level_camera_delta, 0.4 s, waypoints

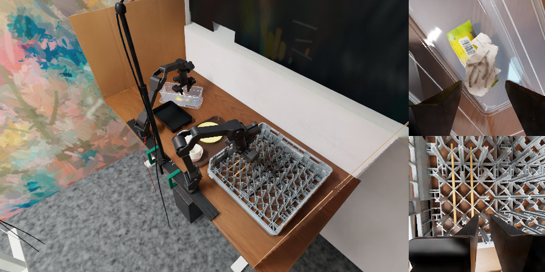R 202 921 685, 28 95 10, 63 -10 -77, 13. L -149 1011 1347, 1 100 2, 73 -2 68, 56. Camera 1100, 0 75 67, 100 0 0

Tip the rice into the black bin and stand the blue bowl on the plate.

R500500501500500500499 L500430480508509496499
